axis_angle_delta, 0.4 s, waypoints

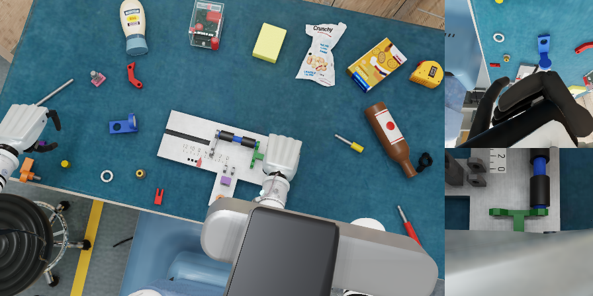R 402 -84 51, 5 36 -93, 100 -7 2, 27, tips -30 81 134, -35 123 134, -30 80 72, -46 83 67, -64 89 60. L 325 420 189, 6 -57 -82, 99 11 -1, 27, tips 34 79 134, 39 122 132, 32 81 71, 49 85 65, 65 90 57. Camera 194 1 1125, 19 4 -98, 20 -98 0

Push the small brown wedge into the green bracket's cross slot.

right position: -0.1 0.0 -0.8; rotation: 0.65 0.70 0.29 0.1; gripper: 0.0; thumb: 0.0 -0.1 0.0; index: 0.0 -0.1 0.0
left position: 0.0 0.0 0.0; rotation: -0.01 -0.73 0.68 0.1; gripper: 3.0; thumb: 0.0 0.1 0.0; index: 0.0 -0.1 0.0
